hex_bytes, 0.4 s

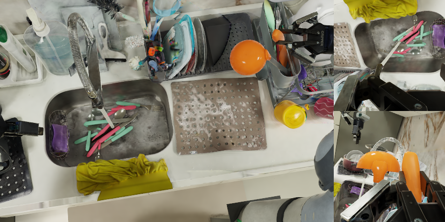R 302 754 450, -100 -3 5, 6 -31 95, 26. L -372 854 216, 35 92 14, -94 35 5, 88. Camera 1203, 0 95 31, 100 0 0

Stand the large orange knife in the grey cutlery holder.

8057FC7FC7F380F7FAFFF800800800800800800002
